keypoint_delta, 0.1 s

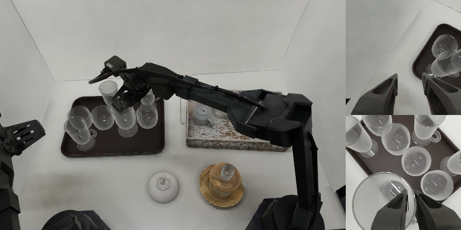R -146 598 477, -40 88 27, 61 4 79, 5. L -412 541 311, -40 71 58, 82 0 57, 30. Camera 832, 0 81 58, 100 0 0

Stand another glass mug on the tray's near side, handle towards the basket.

R439502499502501498494500492 L500500500504501502496501497
